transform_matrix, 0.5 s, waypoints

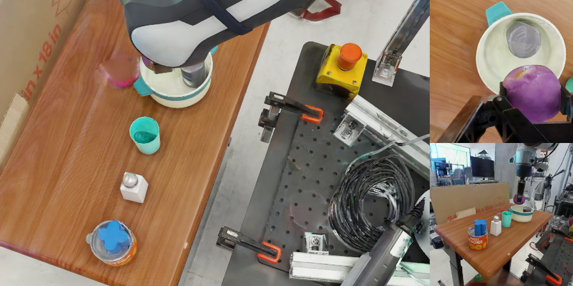R 545 -64 110, 0 0 -100, -52 86 0, 55. Camera 304 309 870, 13 -32 -94, -93 -37 0
matrix: -0.856 -0.516 0.003 0.545 -0.516 0.856 -0.001 -0.064 -0.003 -0.002 -1.000 0.110; gripper: 0.055

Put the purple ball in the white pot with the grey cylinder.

matrix: -0.905 -0.425 0.000 0.549 -0.425 0.905 0.002 -0.069 -0.001 0.002 -1.000 0.068; gripper: 0.014
